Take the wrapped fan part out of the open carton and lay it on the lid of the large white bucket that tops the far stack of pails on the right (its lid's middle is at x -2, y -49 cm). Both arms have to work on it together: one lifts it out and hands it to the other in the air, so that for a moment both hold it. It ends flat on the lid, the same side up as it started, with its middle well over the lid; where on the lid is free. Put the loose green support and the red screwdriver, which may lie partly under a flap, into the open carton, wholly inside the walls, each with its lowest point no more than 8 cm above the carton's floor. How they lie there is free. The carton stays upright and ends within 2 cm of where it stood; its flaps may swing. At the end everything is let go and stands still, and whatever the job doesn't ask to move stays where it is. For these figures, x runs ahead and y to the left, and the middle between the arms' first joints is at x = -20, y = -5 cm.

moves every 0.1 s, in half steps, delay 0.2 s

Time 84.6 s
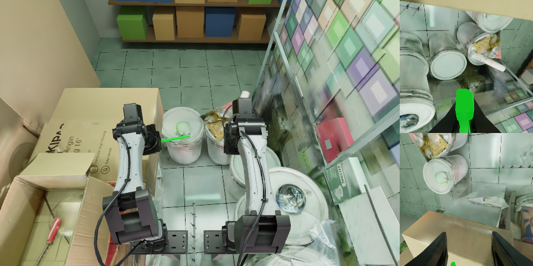C557 R527675352492593536499536407043 L459687359524588540478465591008

R502478500508498498500 L433460482508490496493
R502482500508498498500 L431460480508488496493
R504488500 L431462478508486498493
R502494500 L433466476508486498493
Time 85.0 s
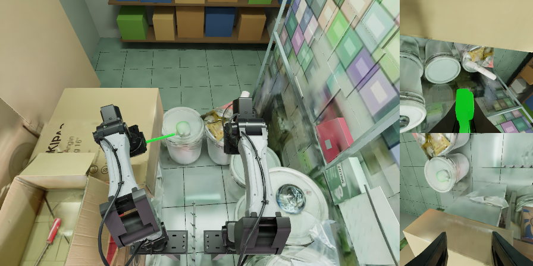C557 R527673352492592538501538407043 L446682355520589542467466588008

R502498502 L434468472508486498493
L432470468508484496493
L434470468508484498493
L436474466506484498493
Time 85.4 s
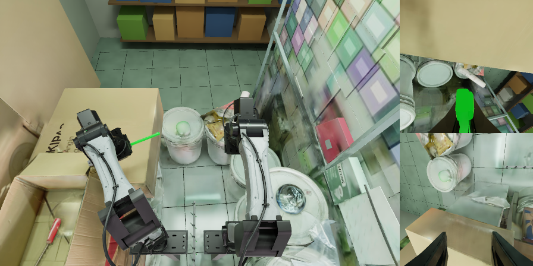C557 R528672352492592539502539408043 L433679349515589544456466583008

L436476464506482498493
L434480464506482496493
L434486462504480496493
L434490460504480496493
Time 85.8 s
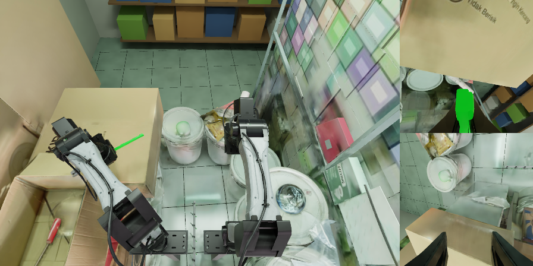C557 R528672352492592539502539408043 L421675342508589546444466576008

L438494458504480496493
L439494454504480496493
L441494450504478496493
L441494450504478496493
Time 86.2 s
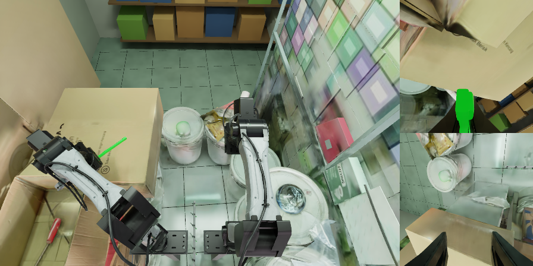C557 R528672352492592539501539408043 L410674333502589546433467566008

L445496447504478496493
L445498445504478496493
L447498443502478496493
L451498441504478498493
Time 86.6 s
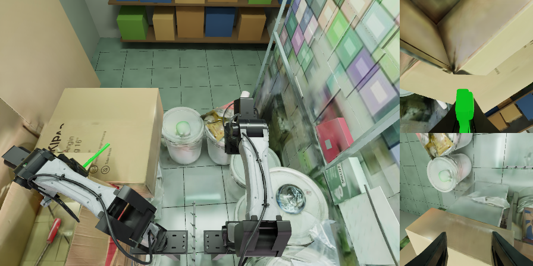C557 R528672352492592539501539408043 L400674323495589545422469554008

L454498437504478498493
L456498435502478498493
L458498431502478496493
L462500428502476498493
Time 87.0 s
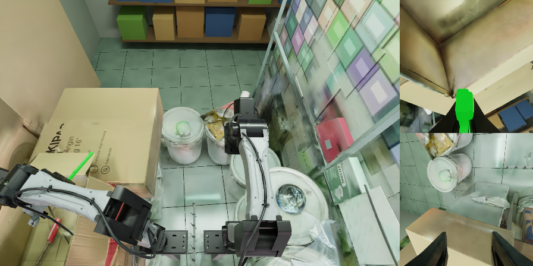C557 R528672352492592539501540408043 L392674311489590543414470541008

L464500428502476498493
L468500426502478498493
L471502422502478498493
L473504422502478498493
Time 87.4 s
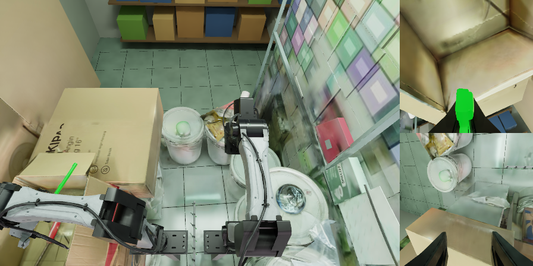C557 R528672352492592539501540408043 L386673298483590540408471526008

L477512422502478496493
L481520423502478494493
L484526425502480494493
L488544437503486490493
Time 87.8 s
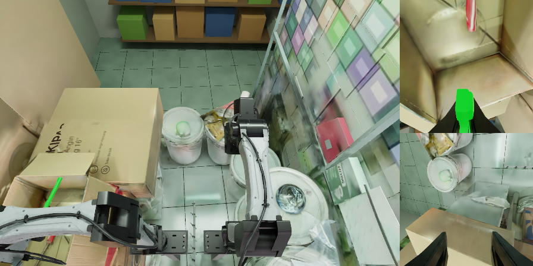C557 R528672352492592539501540408043 L382674284479591537404473511008

L493564447501490488493
L495580456501492484493
L504594466503496480493
L505600476503500478493
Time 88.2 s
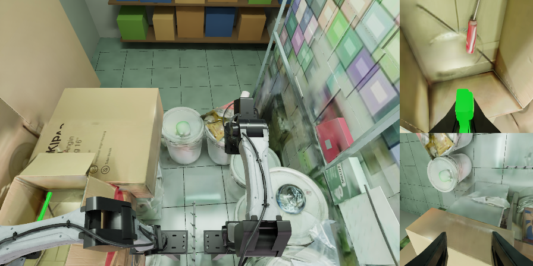C557 R528672352492592539501540408043 L380679274478591535403476500008

L509602483503502478493
L509604486503504478493
L511604485503502478493
L511602485503502478493
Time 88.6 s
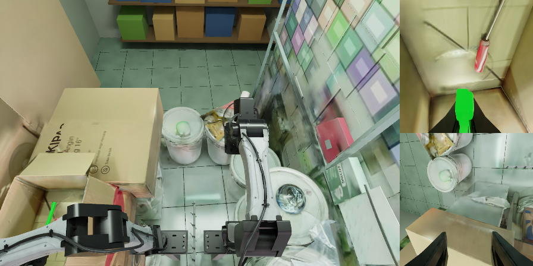C557 R528672352492592539501540408043 L379693270486593535401485498008

L513604485501502478493
L513604487501502480493
L517592489503502482493
L519576491503502486493
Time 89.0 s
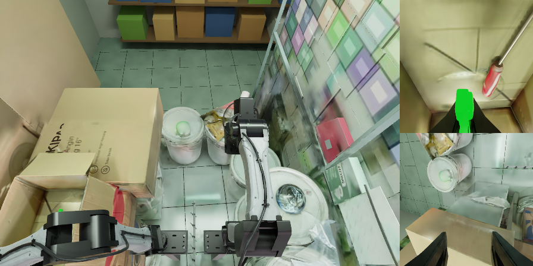C557 R528672352492592539501540408043 L378707268494593535400494498008

L516562495503502490493
L516558497502502492493
L518560499502502492493
L520548501504502492493
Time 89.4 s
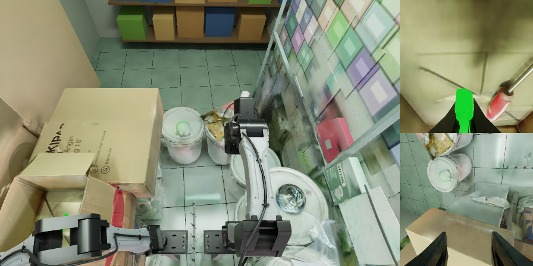C557 R528672352492592539501540408043 L378717267498594535400498498008

L522534501504502492493
L518524501504502494522
L516520499504502494522
L516520501504502494515
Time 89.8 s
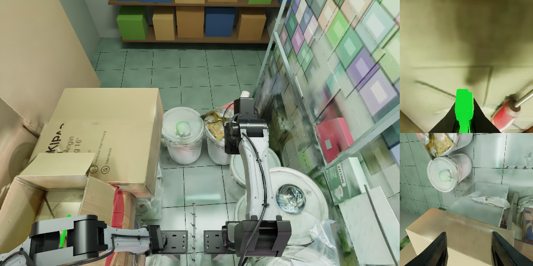C557 R528672352492592539501540408043 L379721267499594535400499498008

L516520499504502494500
L514518501502502494500
L508512500
L508510502
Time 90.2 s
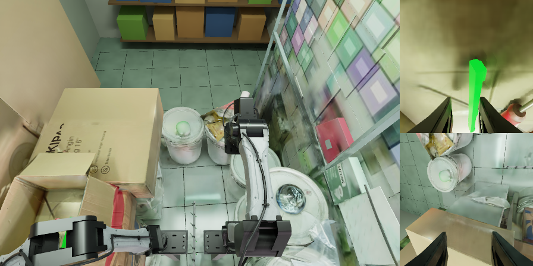C557 R528672352492592539501540408043 L380722267500593536400500499028

L504506500
L502474500
L502450500
L496422500500500506500
